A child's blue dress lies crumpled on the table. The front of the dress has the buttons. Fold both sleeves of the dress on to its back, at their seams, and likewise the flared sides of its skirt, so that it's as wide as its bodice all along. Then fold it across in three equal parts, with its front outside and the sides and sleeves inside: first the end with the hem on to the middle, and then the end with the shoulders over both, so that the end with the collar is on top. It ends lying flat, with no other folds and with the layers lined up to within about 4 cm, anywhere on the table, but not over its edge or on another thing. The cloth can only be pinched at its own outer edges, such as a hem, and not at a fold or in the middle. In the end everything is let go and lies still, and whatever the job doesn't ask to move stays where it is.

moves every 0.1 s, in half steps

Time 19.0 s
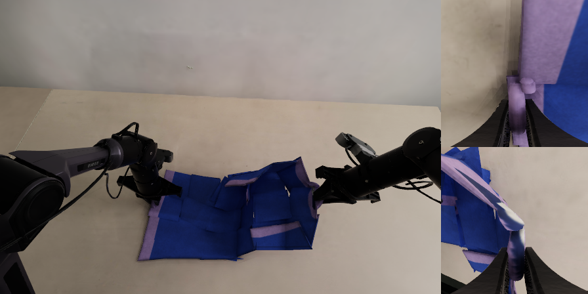C554 R554644318450586504586551494012 L453675330497600494599502485012

R494634549485450513490 L428484501508462497490
R496616552489466515490 L450482506508478497490
R496594554493478513490 L466482507508488497490
R497562540497488508500 L481482509508494497490
R498542528496492506500 L487482511508496495490
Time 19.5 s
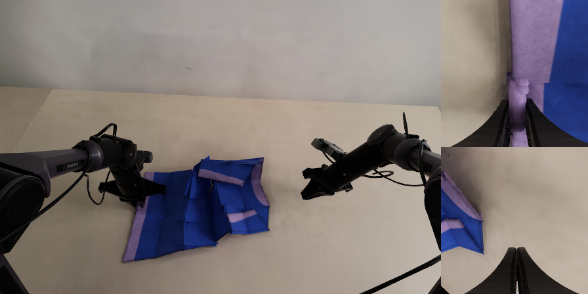C554 R554663329445583489582556507000 L444675329497600494600502498011

R497522510496494504500 L493482513508498495490
R500500500500500500500 L500500500500500500490
R500500500 L500500500
hold
R498504496 L498496502
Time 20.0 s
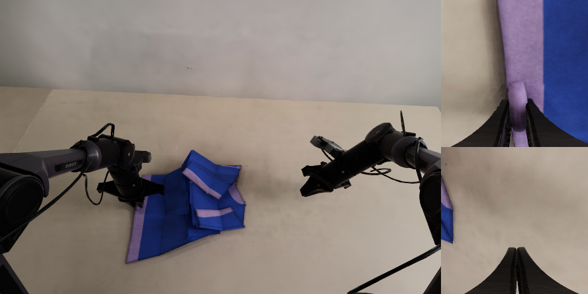C554 R554665332445583490582556509000 L443675329498600494600502498011

R498504494 L498496502
R498504494 L498496502
R498504494 L498496502
R498504494 L498496502
R498504494 L498496502
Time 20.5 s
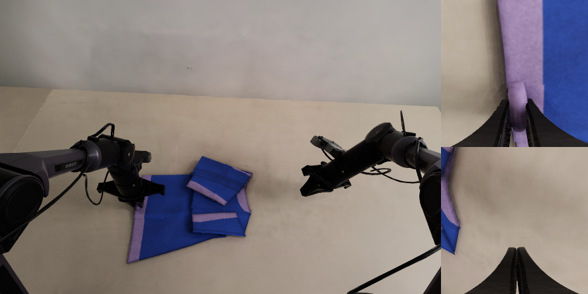C554 R554665332445583490582556508000 L443675329498600494600502498011

R498504494
R498504494
R498502494
R498502496
R500500496
R500500496
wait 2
R458492497506492475536
R416482498510488451536
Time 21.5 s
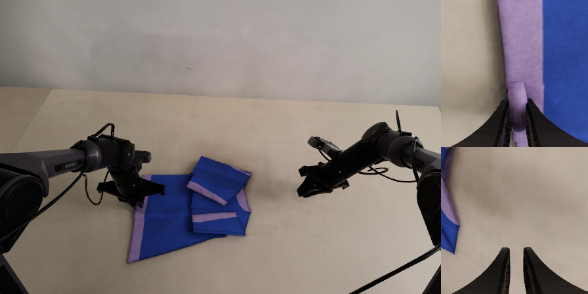C554 R551665331449585489585552510020 L443675329498600494600502498011

R382492501515484435525
R374506504519484430506
R378522511523488432500
R381528515525490436500
R425522516519496458500
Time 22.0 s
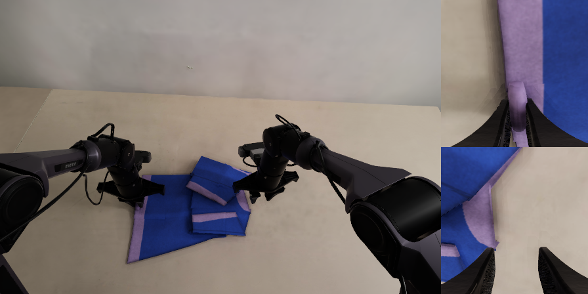C554 R526667329491599491596511525035 L443675329498600494600502498011

R469510516512500479500
R501500518507502491500
R509496515506502496500
R507496514
R505496512
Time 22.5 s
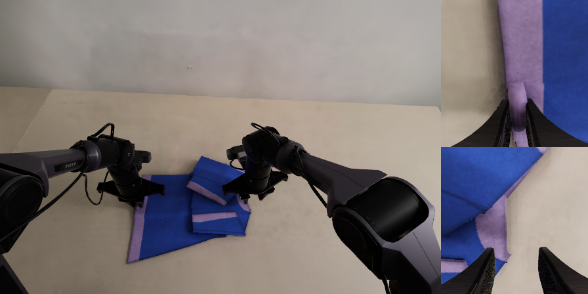C554 R521669330500600496597501526035 L443675329498600494600502498011

R503496510
R503498508
R502498506
R500500504
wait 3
R496502502500500500494
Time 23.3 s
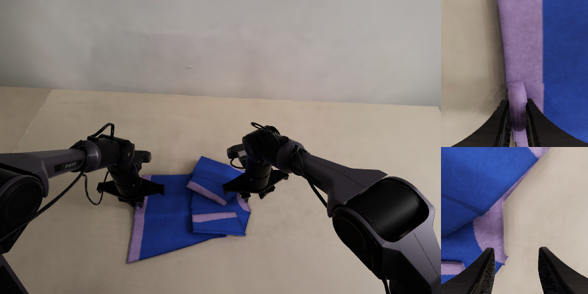C554 R521669331501600497597500526034 L443674329498600494600502498011

R490504503500500500494
R488504501
R486506499
R482508497500500500500
R484508497
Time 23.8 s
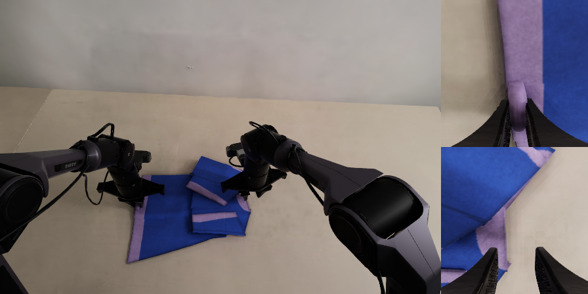C554 R520669332501600498597500524030 L443674329498600494600502498011

R484512497
R484514497
R488512497
R488514497
R490516499
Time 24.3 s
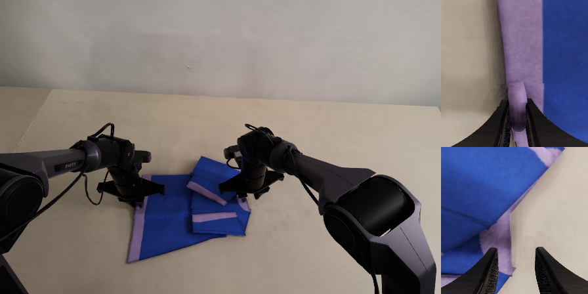C554 R519672332501600497597499524030 L443674329498600494600502498011

R490514499
R492516497
R492518497
R494518494
R495520492
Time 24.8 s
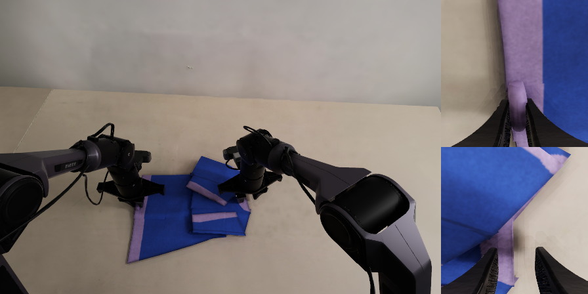C554 R518674333501600498597500524030 L443674329498600494600502498011

R495524492
R495522490
R495518490
R497516490
R497514490500500500470
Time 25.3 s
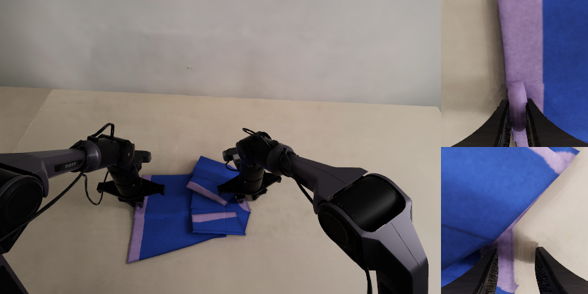C554 R518676333500600498597500524023 L443674329498600494600502498011

R497512488500500500470
R497512488498498500485
R499512488498498498489
R499512488498498498489
R500500500500500500489
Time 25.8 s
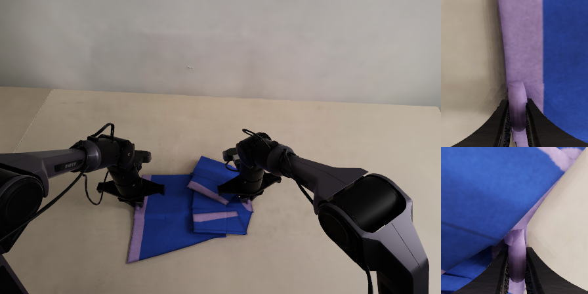C554 R518676333500600499597500523012 L443674329498600494600502498011

hold
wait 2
R502490498500500504490
R502480498501500508490
R506454494500500522490
R510428497501500534490
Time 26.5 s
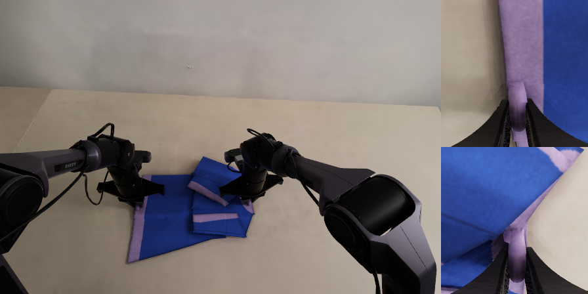C554 R519673331495600498597505524012 L443674329498600494600502498011

R518406501503502544490
R524396500504502550490
R532394496504500556490
R537396491505500560490
R537404489504498558490
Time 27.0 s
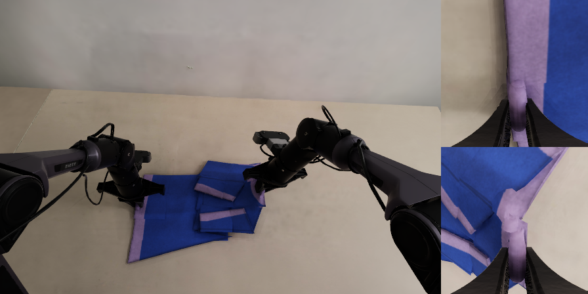C554 R525657331465594500591535522012 L443674329498600494600502498011

R533412487504498552490
R521430490503498540490
R514446493504498528490
R506464496503498516490
R502474496503498510490
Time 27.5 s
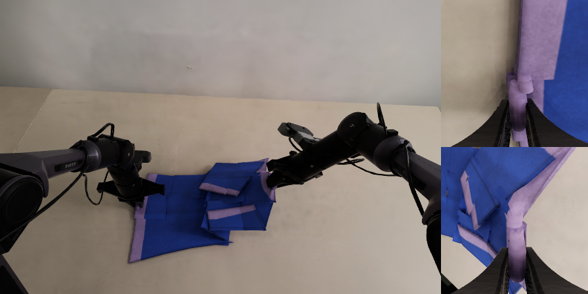C554 R530647329443582500580555522012 L443674329498600494600502498011

R498480498502498506490
R498480500502498506490
R498482500504498506490
R498482502504500506490
R498484502
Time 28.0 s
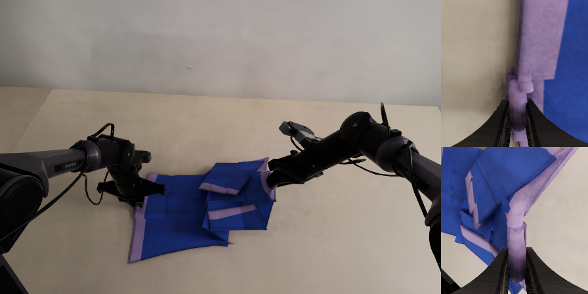C554 R530645329441581501579557523012 L443674329498600494600502498011

R500490500
R500496500
hold
hold
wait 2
R528504496
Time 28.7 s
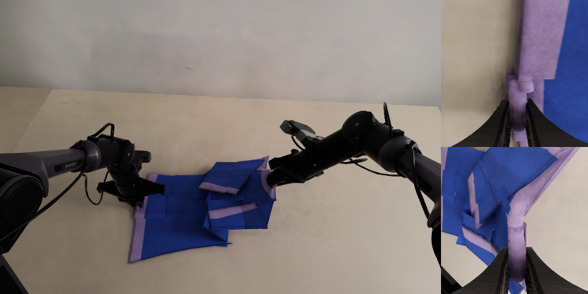C554 R530644329441581501579557523012 L443674329498600494600502498011

R555508490498500502490
R577510486498498504490
R581512484500498506490
R553508488
R523504492
